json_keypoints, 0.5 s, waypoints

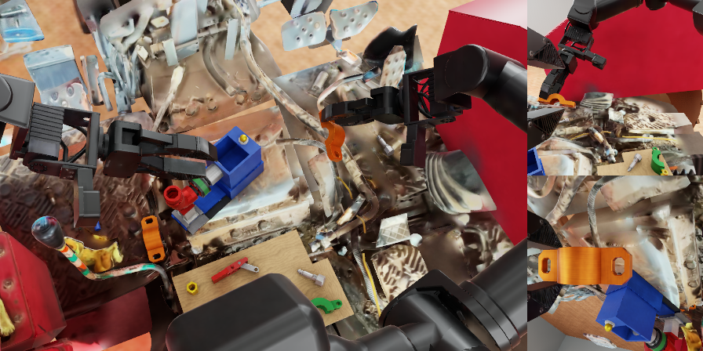R 491 -349 251, 48 60 -64, 7 70 71, 38. L 402 -54 422, -26 -86 -44, 8 43 -90, 48. Camera 7 4 1167, 41 -16 -90, -38 -93 0
{"right": {"points": [433.7, -421.2, 328.2, 489.2, -369.7, 230.8, 493.5, -329.1, 271.9]}, "left": {"points": [432.8, 49.0, 475.2, 404.4, -39.4, 392.0, 398.8, -68.8, 452.6]}}

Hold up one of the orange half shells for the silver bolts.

{"right": {"points": [359.7, -315.1, 396.4, 431.2, -225.9, 358.4, 433.7, -221.9, 378.1]}, "left": {"points": [392.8, 5.2, 416.1, 334.7, -98.3, 377.8, 344.6, -106.3, 444.5]}}
